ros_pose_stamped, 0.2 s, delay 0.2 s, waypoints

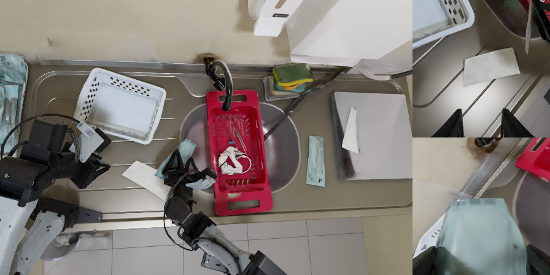R 262 -5 119, 94 24 -23, -1 -68 -73, 70. L 172 198 204, 29 -48 -83, -40 -85 35, 32. Camera 134 49 979, 23 -12 -97, 27 -94 18
right_pose: {position: {x: 0.2621, y: -0.0055, z: 0.1185}, orientation: {x: -0.751, y: 0.232, z: -0.527, w: 0.324}}
right_gripper: {position: 0.0704}
left_pose: {position: {x: 0.1725, y: 0.1978, z: 0.2036}, orientation: {x: 0.941, y: -0.170, z: 0.193, w: 0.220}}
left_gripper: {position: 0.0321}

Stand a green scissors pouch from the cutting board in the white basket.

right_pose: {position: {x: 0.2470, y: 0.0493, z: 0.1407}, orientation: {x: -0.716, y: 0.242, z: -0.546, w: 0.363}}
right_gripper: {position: 0.0652}
left_pose: {position: {x: 0.1667, y: 0.1830, z: 0.1949}, orientation: {x: 0.931, y: -0.185, z: 0.188, w: 0.251}}
left_gripper: {position: 0.0317}
